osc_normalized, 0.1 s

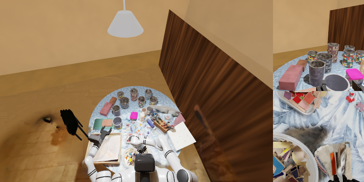R 247 -41 78, -7 -27 -96, 46 -86 21, 9. L 426 313 245, 92 -29 -28, -30 -95 2, 62. Camera -46 60 1306, 67 -3 -74, -3 -100 1

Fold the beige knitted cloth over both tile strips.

[0.000, 0.000, 0.000, 0.000, 0.000, 0.000, 1.00, 0.000, 0.000, 0.000, 0.000, 0.000, 0.000, -1.00]
